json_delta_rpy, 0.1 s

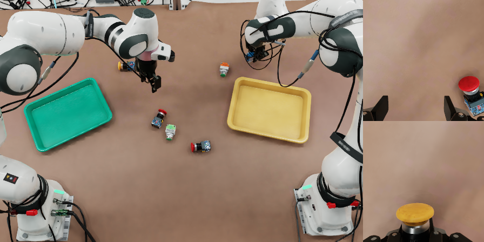R 617 -339 33, -2 2 -100, -85 -52 1, 29. L 443 130 89, -18 7 -98, -78 -62 10, 75. Camera -242 -20 1168, 43 1 -90, -2 -100 -2

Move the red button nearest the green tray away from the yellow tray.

{"right": {"grip": 0.00}, "left": {"position": {"x": -20.2, "y": -13.5, "z": 1.7}, "rotation": {"roll": 1.8, "pitch": 0.6, "yaw": 4.7}, "grip": 0.88}}
